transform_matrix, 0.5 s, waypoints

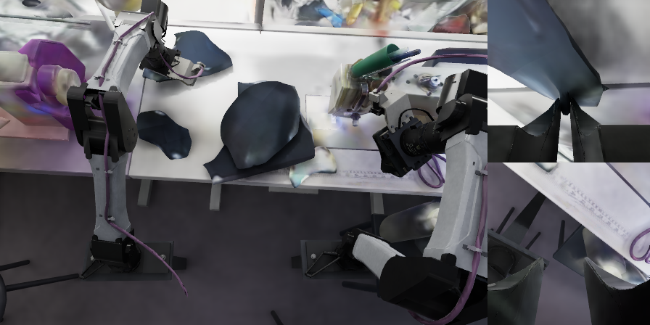R 193 -339 194, 25 19 -95, 58 -82 -1, 41. L 540 242 64, 23 0 -97, -90 39 -21, 9. Camera -26 -10 818, 33 -1 -94, -1 -100 0
right matrix: 0.779 0.577 0.248 0.193 0.545 -0.817 0.188 -0.339 0.311 -0.011 -0.950 0.194; gripper: 0.041
left matrix: -0.377 -0.897 0.232 0.540 -0.922 0.386 -0.003 0.242 -0.087 -0.215 -0.973 0.064; gripper: 0.009

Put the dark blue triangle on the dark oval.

right matrix: 0.778 0.577 0.248 0.193 0.545 -0.817 0.188 -0.339 0.312 -0.011 -0.950 0.195; gripper: 0.042
left matrix: -0.376 -0.870 0.319 0.550 -0.920 0.392 -0.015 0.241 -0.112 -0.299 -0.948 0.105; gripper: 0.000
